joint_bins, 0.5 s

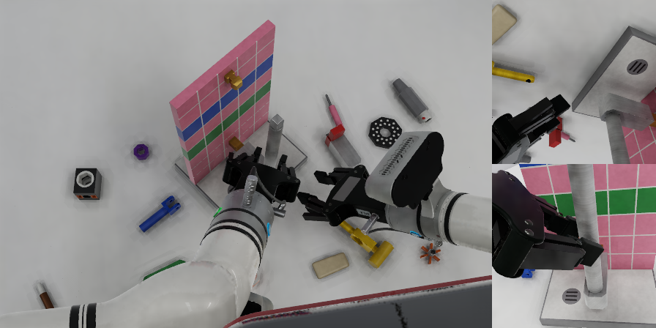R joints 18 92 -153 -77 1 3 50, 338 -81 65, 48 57 -67, 68 -72 -13, 35. L joints -43 -113 158 96 10 -67 104, 357 -15 145, 65 -31 -69, 45 89 2, 26. Camera 100 55 831, 35 -6 -93, -16 -99 0

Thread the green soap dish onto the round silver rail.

128 128 128 128 128 128 128 146 128 132 126 149 125 111 133 110
